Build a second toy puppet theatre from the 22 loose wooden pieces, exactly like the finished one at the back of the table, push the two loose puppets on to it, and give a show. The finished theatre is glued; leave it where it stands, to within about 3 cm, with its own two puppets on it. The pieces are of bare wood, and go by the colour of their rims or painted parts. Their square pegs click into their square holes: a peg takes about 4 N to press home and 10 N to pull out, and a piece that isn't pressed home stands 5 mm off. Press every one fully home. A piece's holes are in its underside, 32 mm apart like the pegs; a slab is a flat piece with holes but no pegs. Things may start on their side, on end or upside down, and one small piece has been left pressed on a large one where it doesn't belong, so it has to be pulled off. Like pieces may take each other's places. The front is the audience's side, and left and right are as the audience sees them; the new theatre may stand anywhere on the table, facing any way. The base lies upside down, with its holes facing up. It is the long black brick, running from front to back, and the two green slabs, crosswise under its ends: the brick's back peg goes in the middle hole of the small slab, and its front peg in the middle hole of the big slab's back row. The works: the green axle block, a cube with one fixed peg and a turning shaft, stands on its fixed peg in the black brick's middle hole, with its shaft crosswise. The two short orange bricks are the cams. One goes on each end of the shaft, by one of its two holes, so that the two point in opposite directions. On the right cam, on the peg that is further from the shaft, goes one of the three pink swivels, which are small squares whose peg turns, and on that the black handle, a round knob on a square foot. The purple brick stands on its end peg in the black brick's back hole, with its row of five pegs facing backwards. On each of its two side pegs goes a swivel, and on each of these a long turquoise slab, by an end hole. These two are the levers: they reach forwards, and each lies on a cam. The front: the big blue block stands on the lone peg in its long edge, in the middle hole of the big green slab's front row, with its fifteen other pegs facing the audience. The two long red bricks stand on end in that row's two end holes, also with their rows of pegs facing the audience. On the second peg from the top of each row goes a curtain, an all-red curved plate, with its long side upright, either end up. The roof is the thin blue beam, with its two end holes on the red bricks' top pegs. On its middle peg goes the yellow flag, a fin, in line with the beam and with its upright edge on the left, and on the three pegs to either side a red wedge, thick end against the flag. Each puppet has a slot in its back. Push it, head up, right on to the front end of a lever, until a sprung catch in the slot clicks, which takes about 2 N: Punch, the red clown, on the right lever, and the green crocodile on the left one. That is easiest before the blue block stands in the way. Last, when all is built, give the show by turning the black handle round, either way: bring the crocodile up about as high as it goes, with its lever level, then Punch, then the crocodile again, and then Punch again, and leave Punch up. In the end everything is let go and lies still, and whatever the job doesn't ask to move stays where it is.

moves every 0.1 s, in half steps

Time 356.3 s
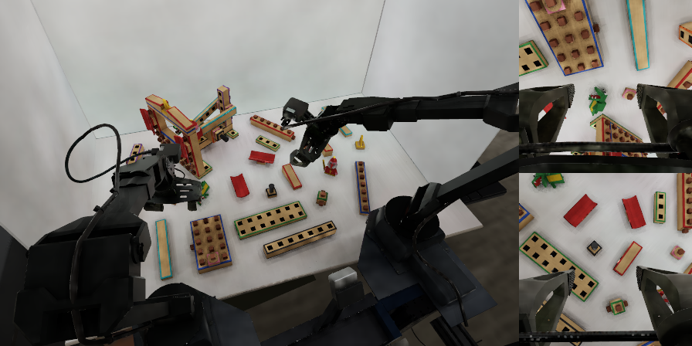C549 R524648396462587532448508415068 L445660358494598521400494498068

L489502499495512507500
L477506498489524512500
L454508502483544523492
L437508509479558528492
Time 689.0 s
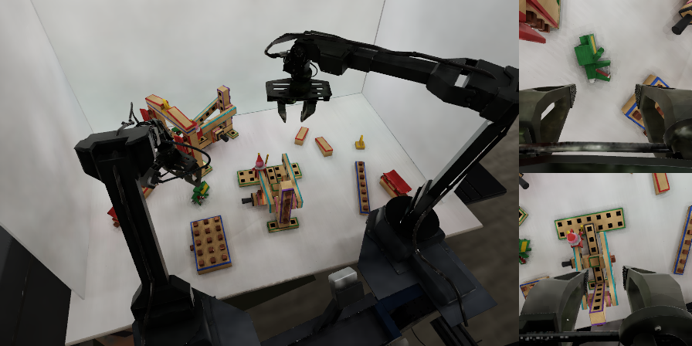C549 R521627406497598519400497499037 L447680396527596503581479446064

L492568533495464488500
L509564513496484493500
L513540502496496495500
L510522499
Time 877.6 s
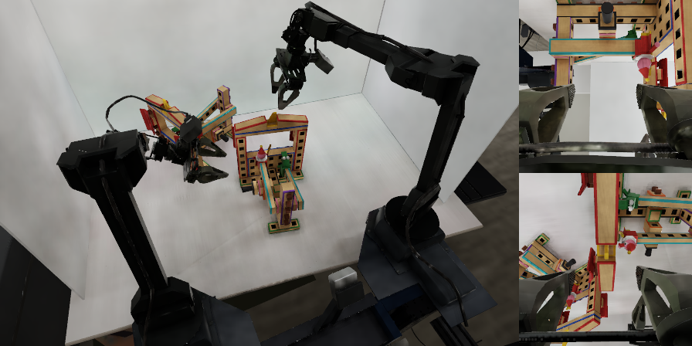C549 R513627427476597498484498599068 L477651389585550516483499598067

hold
hold
hold
hold
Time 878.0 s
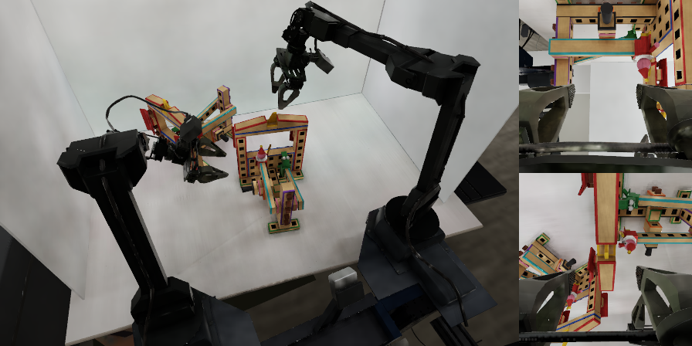C549 R513627427476597498484498599068 L477652389585550515483499598067

hold
hold
hold
hold
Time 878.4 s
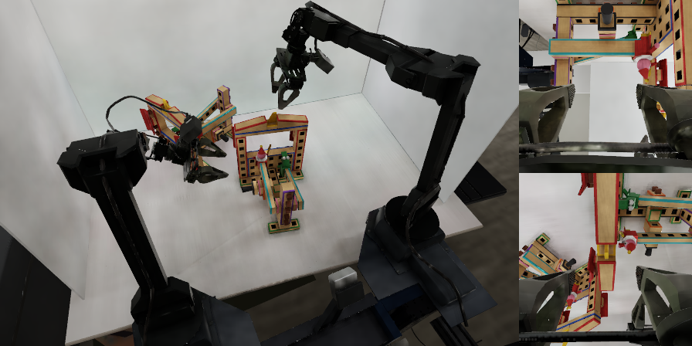C549 R513627427476597498484498599068 L477652389585550515483499598067

hold
hold
hold
hold
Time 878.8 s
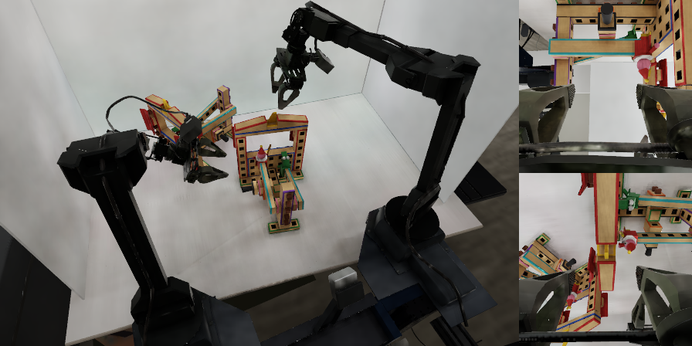C549 R513627427476597498484498599068 L477652389585550515483499598067

hold
hold
hold
hold
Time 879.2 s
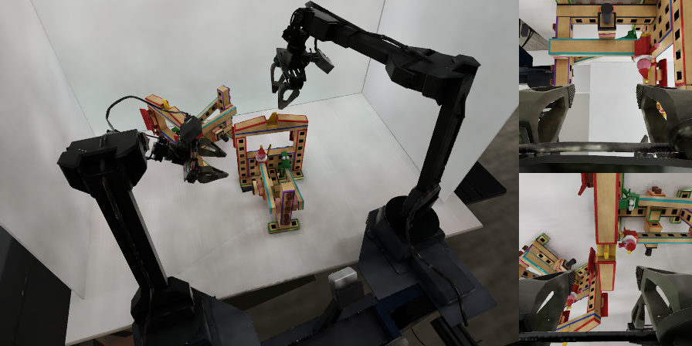C549 R513627427476597498484498599068 L477652389585550515483499598067

done
